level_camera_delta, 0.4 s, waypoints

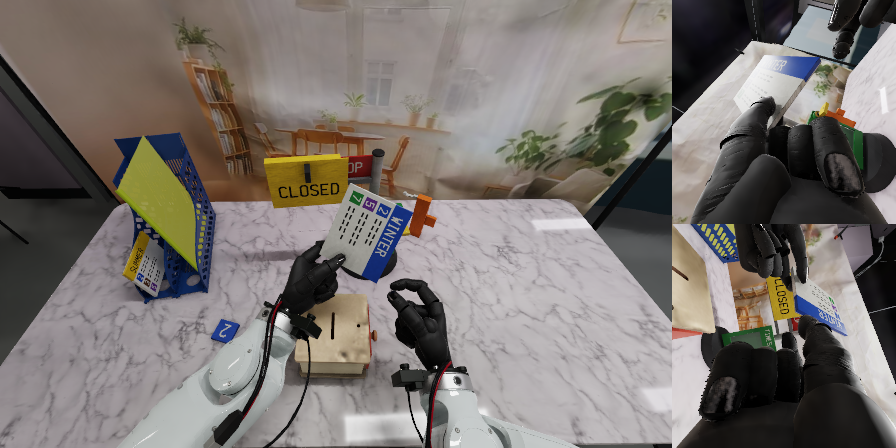R 101 457 267, -46 -66 59, -28 -53 -80, 23, tips 19 -122 196, 20 -155 195, -3 -121 122, 12 -123 89, 27 -118 103. L 7 413 321, 59 -73 34, 26 57 78, 6, tips -3 133 209, -14 145 195, -22 118 121, -8 119 114, 8 117 107. Camera 704, 0 73 68, 100 0 0

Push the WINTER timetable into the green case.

R497494504501500500503t501499499i500501499 L513494501502497495494t500500500i500500500
